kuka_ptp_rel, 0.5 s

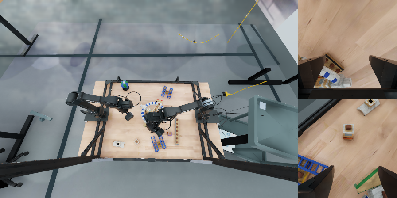R joints 12 112 92 -37 -13 -24, -140 23 165, -33 49 -81, 78 63 6, 55. L joints 1 73 51 -53 0 -39, -2 203 122, 0 -26 -97, 78 61 -16, 80. Camera -290 22 1046, 41 1 -91, 2 -100 0

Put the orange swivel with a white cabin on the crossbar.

R: PTP_REL {A1 2.28, A2 10.25, A3 6.74, A4 5.38, A5 -0.25, A6 3.56}
R: GRIP(53.9)
L: GRIP(79.3)
